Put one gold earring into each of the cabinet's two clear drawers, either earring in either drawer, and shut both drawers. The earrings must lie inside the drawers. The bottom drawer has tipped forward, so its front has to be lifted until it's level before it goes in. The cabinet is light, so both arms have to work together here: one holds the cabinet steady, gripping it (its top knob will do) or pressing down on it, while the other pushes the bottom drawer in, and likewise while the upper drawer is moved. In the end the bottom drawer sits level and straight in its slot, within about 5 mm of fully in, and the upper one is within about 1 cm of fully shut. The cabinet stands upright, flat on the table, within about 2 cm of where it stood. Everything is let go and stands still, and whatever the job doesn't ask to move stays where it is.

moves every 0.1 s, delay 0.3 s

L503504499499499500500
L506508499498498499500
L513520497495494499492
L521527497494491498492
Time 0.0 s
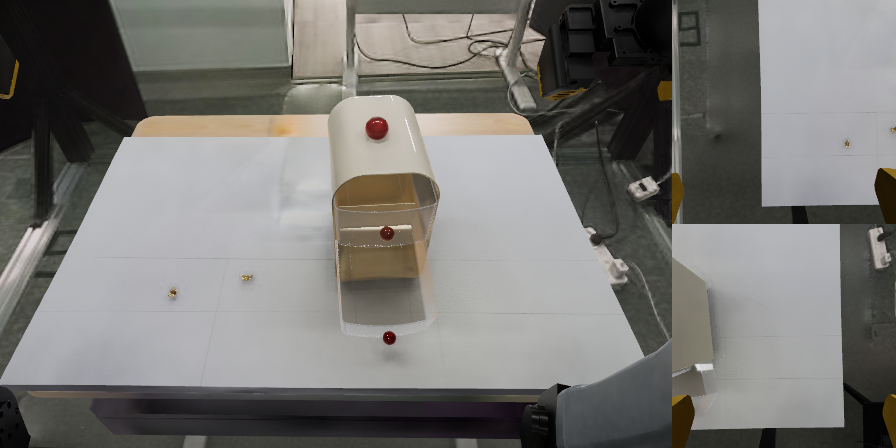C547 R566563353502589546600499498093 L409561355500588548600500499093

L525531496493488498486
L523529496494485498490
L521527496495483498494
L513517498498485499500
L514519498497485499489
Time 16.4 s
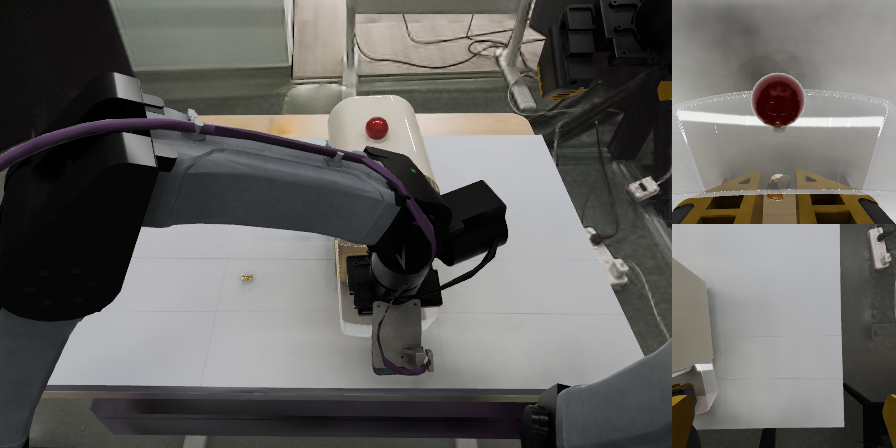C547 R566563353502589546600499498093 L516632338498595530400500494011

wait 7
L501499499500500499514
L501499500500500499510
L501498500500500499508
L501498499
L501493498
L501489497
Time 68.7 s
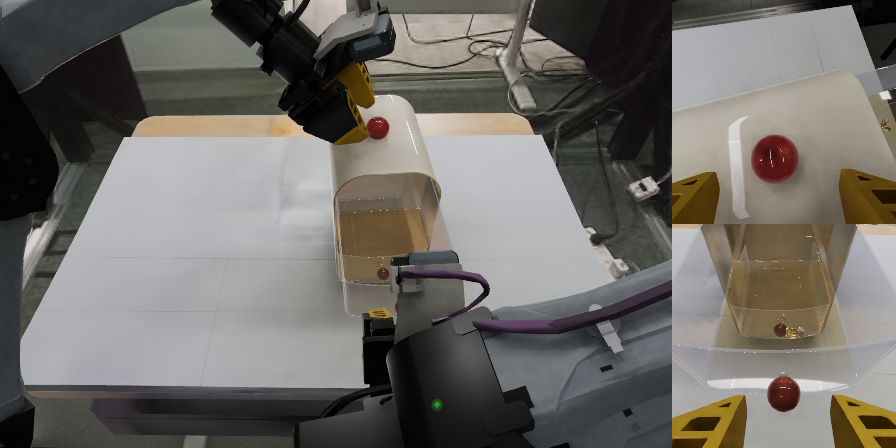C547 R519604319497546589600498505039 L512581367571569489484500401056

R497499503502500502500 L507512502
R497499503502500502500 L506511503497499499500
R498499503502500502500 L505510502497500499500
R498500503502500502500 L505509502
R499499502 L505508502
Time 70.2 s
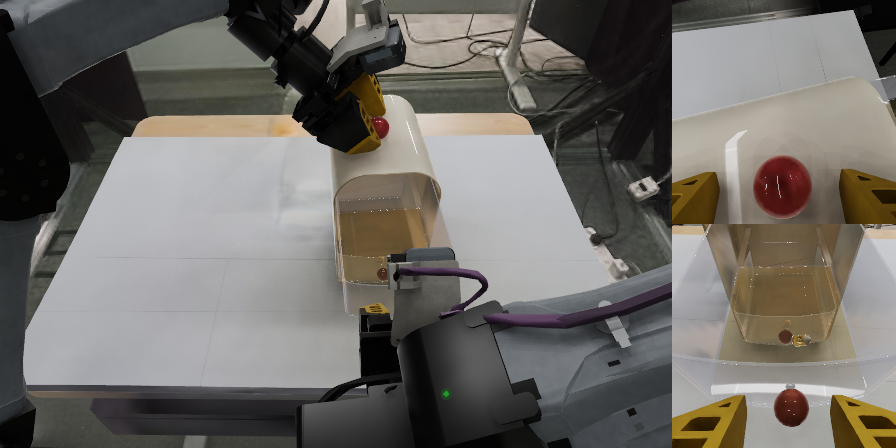C547 R518604320495544590600500506039 L515584368573568488484499401051

R502500501500501500480 L499500501500499500479
R501500500500501500485 L499500500500499501486
R501500500500500500478 L498500500500499501490
R500500500500500500483 L498500500500499501490
R500500502500500500484 L498500500500500501490
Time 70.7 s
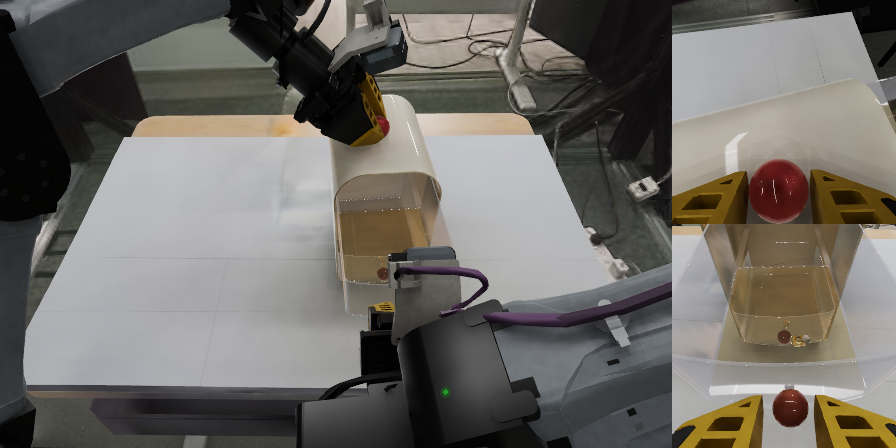C547 R518604320496544590600500505017 L515584368573567487484499401026

R500500504500500500484
R499500508
R499500512
R499500516
R498500519
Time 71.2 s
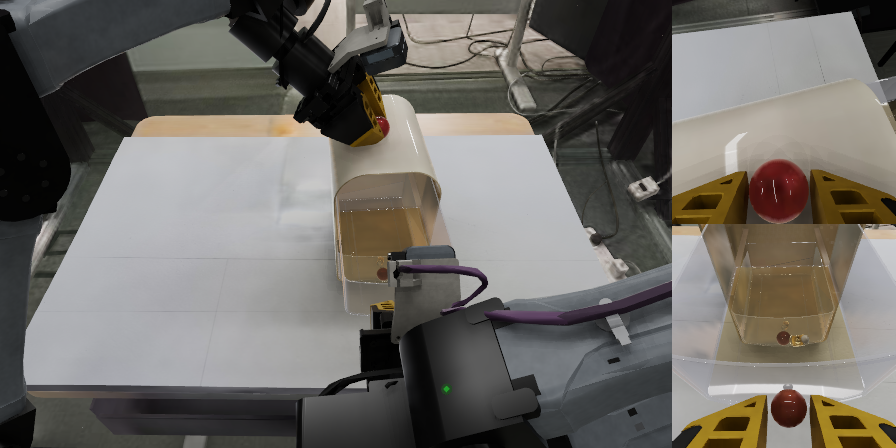C547 R518604321496544590600500505017 L515584368573567487484499401026

R498500521
R497500522
R497500523
R497501524
R497501525
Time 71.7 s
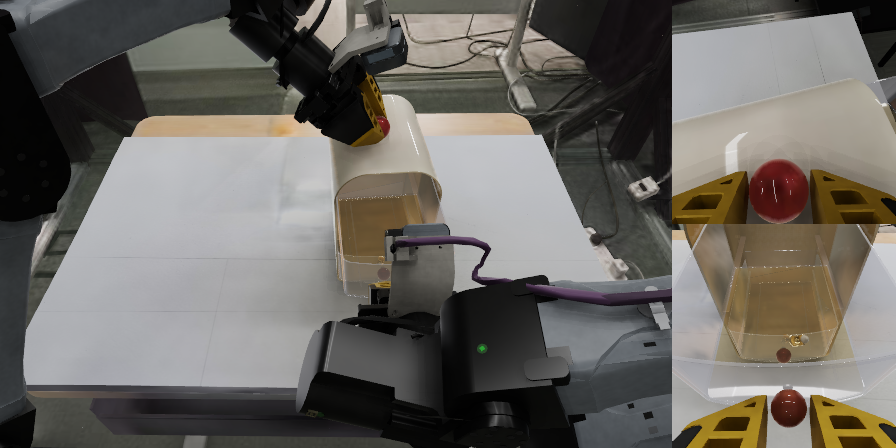C547 R518604328496544590600500504017 L515584368573567487484498401026

R497500525
R497500523
R497501520
R497502517
R498502512
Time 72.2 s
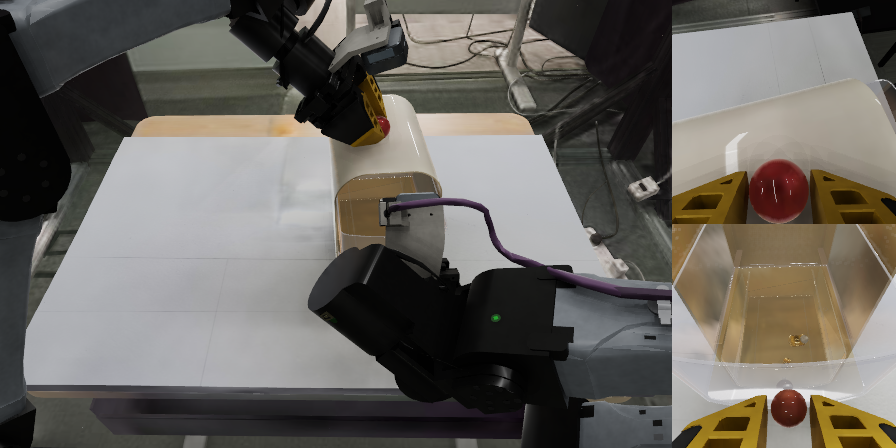C547 R517604338496545589600500504017 L515584368573567487484498401026

R498502510
R498502509
R498502511
R498502509
R498501509
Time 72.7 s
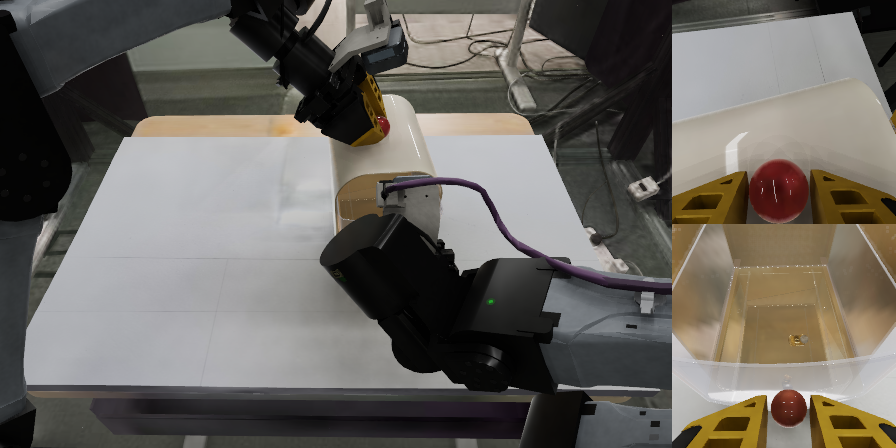C547 R517604343496545589600500504017 L515584368573567487484498401026

R499501509
R499501507
R499501505
R499502503
R499502503
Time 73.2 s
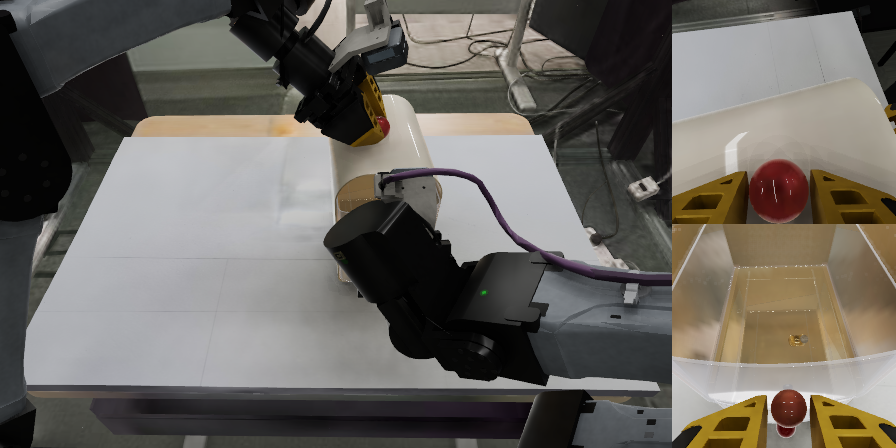C547 R517604345496545589600499505017 L515584368573568487484498401026

R499502502
R499502502
R499501502
R499501502
hold
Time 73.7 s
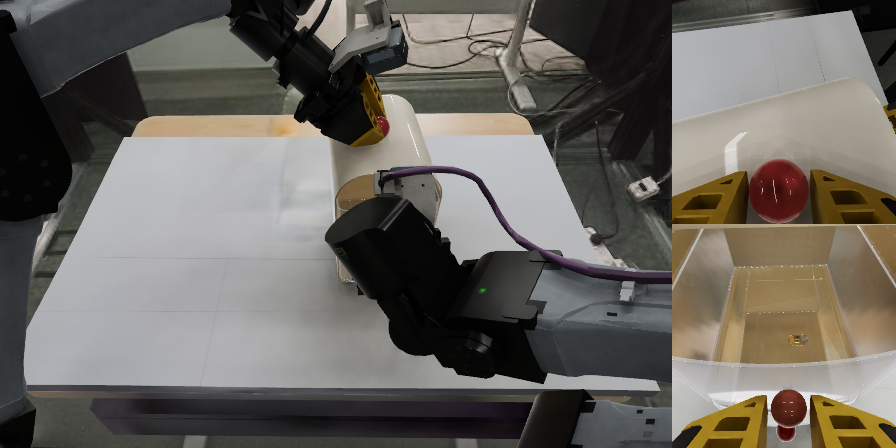C547 R517604346496544589600499505017 L515584368572568487484498401026

hold
hold
hold
hold
R500500499500500500514
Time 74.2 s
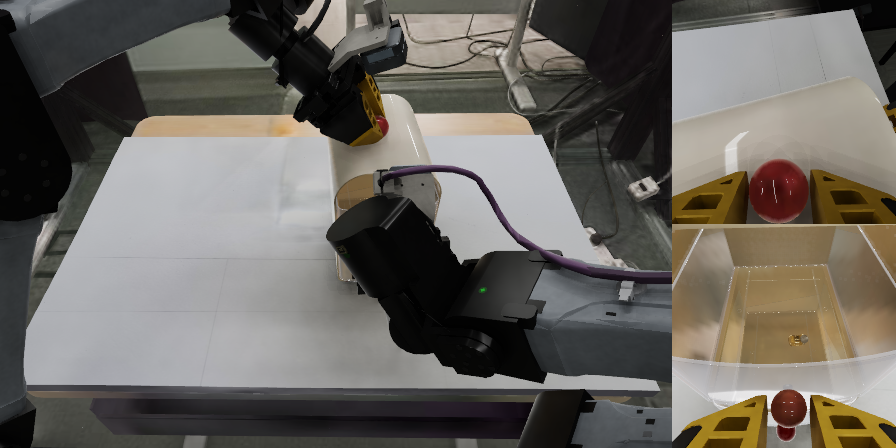C547 R517604346496544589600499505017 L515584368572568488484499401026

R500500498500500500513
R500500496500500500523
R498498492501500501513
R498496488501499502507
R498495484
R499491480501500503500 L500498500500499499518
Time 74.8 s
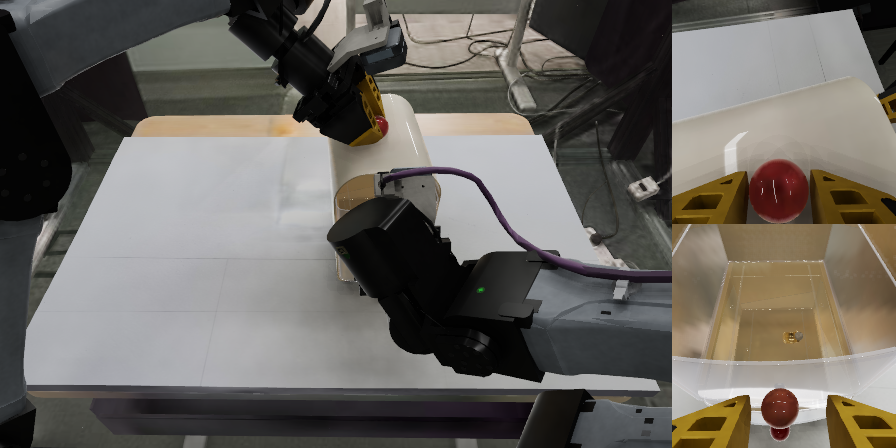C547 R518605346498545589600497504041 L515584368572568487484499401026

R499487477501501504500 L500496500500499499518
R501483477501501504500 L501490500499499499525
R501477479501502505500 L501484501500499500513
R501470483502503506500 L499477503501498499507
R500469484502503506500 L498476505
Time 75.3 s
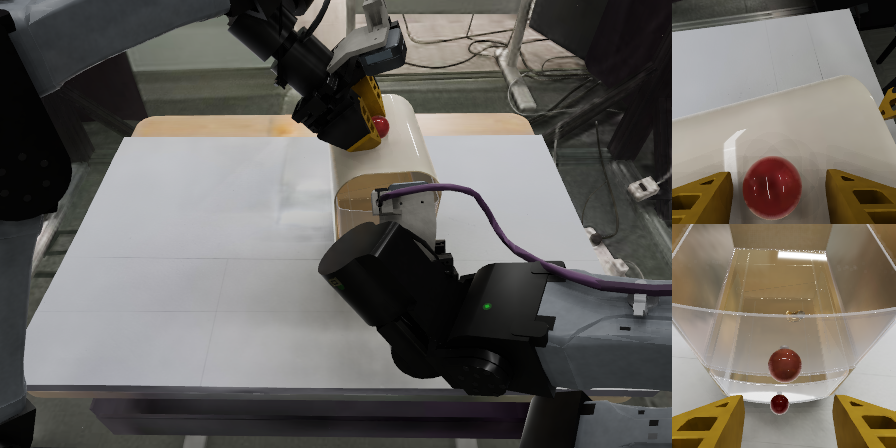C547 R518606339497546589600494507041 L514584367572568486483498401049

R502476489501502505500 L494485505
R503482493501502505500 L493490505
R502486496501502505500 L491496507
R499486497502501505500 L492499508
R497485497502501506500 L493498508
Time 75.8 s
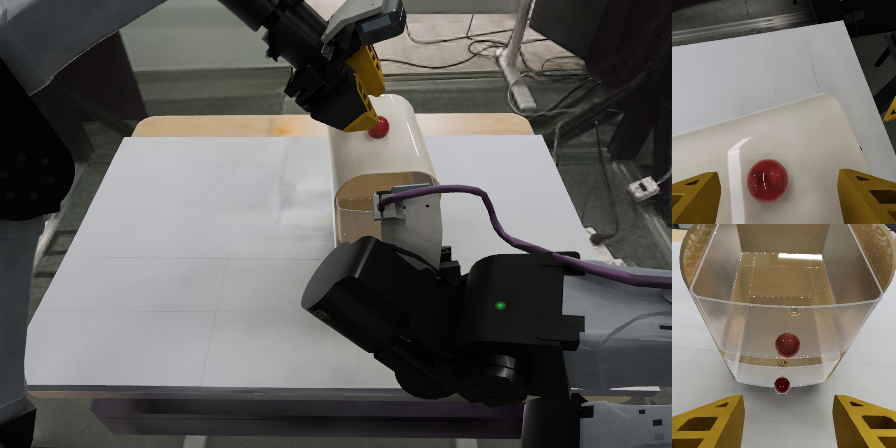C547 R518601334498546589600494506041 L513573366572568487483500402055

R497485498502500506500 L495497508
R497486498502500505500 L496495508
R498491499502500503500 L496496508
R499497499 L498498507
L500500506
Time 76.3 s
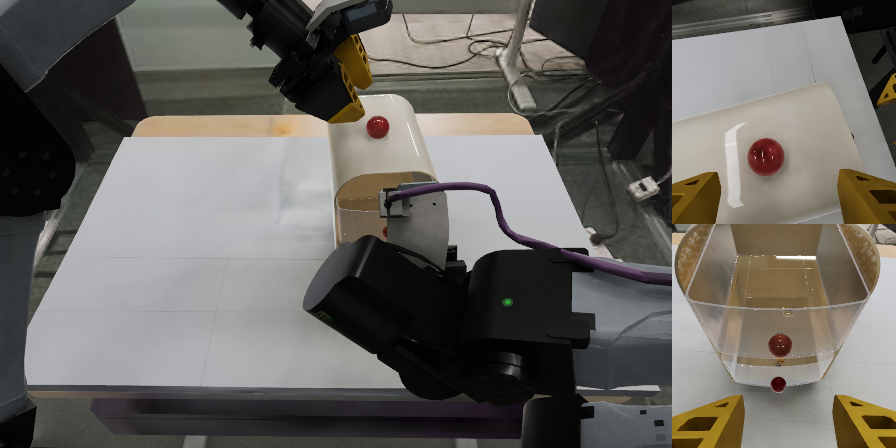C547 R518598334497545589600498504041 L509572367571569487483499401055

L503501506
L504500506
L504500507
L504500507
L504499507
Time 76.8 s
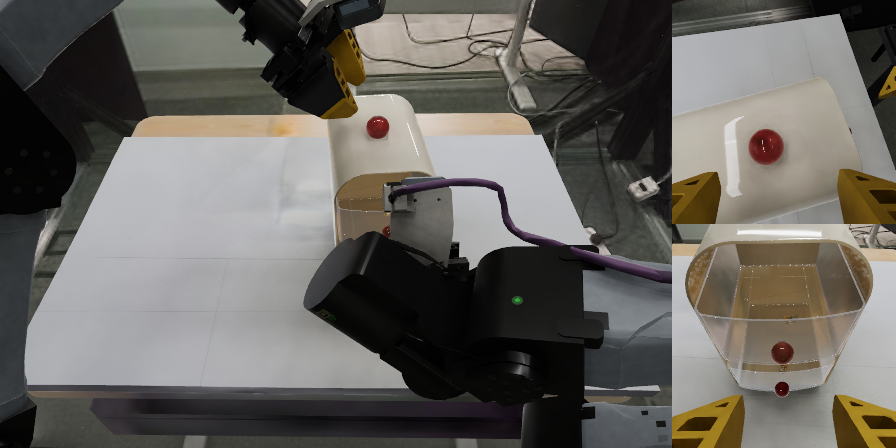C547 R518597334497544590600499504041 L508572367571569487483499401055

L503498505
L503497504
L503497502
L502497502
L501498501
hold
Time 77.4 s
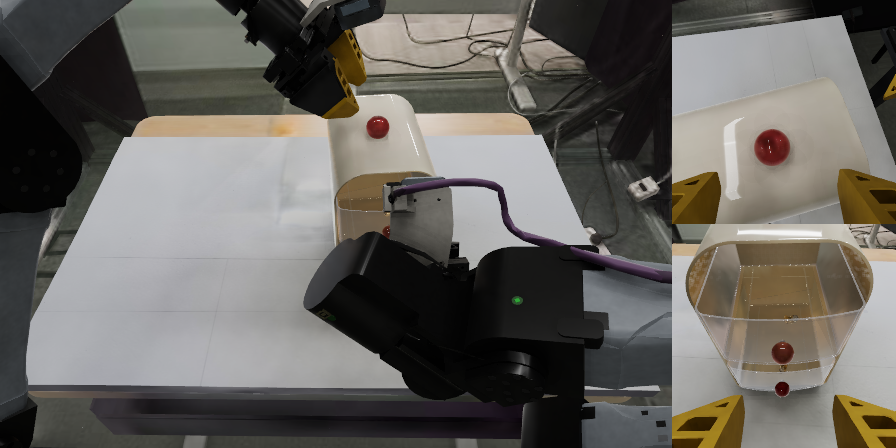C547 R518597334497544590600499504041 L508572368572568487484498401055

hold
hold
hold
hold
hold
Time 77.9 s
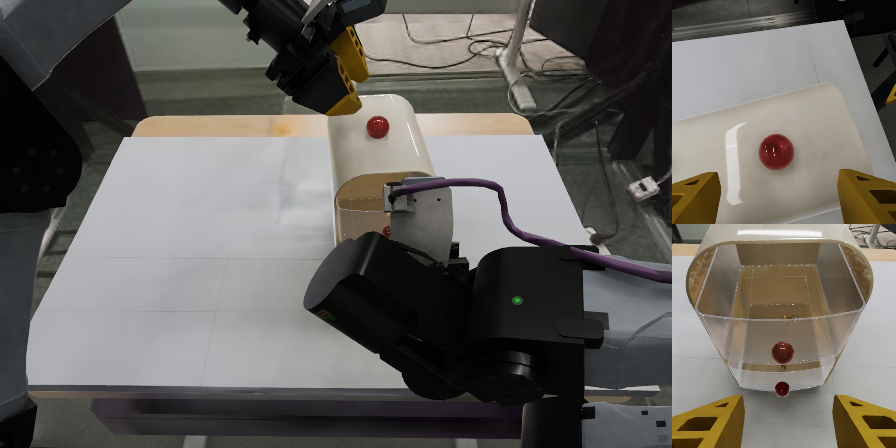C547 R518597334497544590600499504041 L509572368573568487484499401055

hold
hold
hold
hold
hold
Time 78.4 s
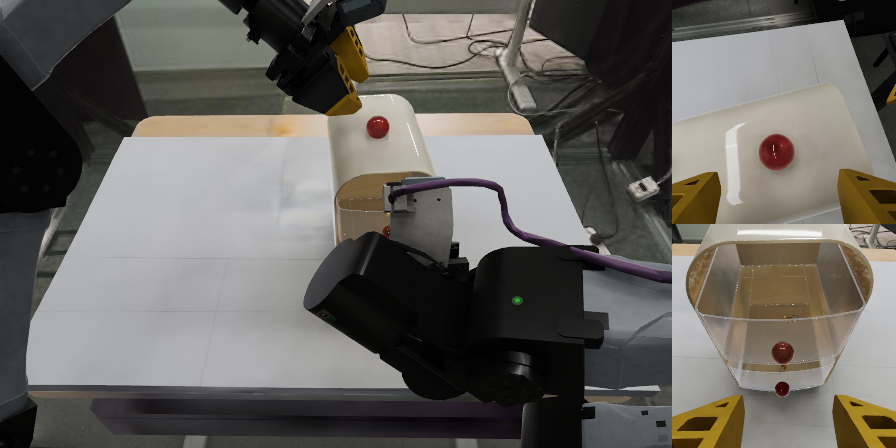C547 R518597334497544590600499504041 L509572368573568487484499401055

hold
hold
hold
hold
hold
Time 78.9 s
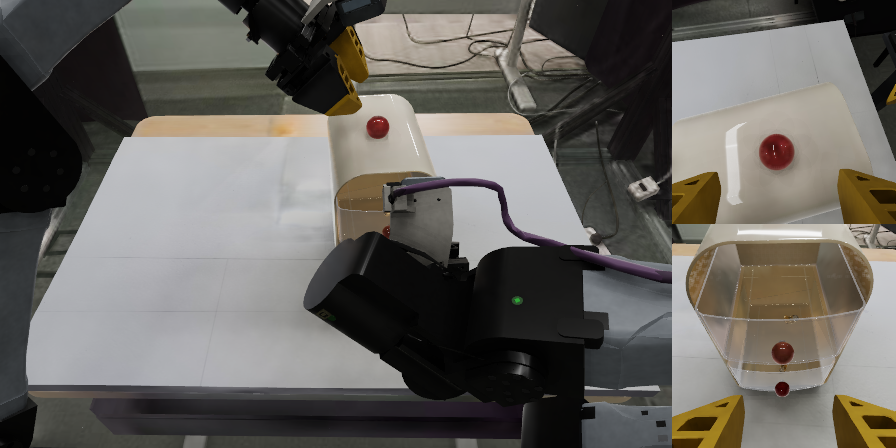C547 R518597334497544590600499504041 L509572368573568487484499401055

done
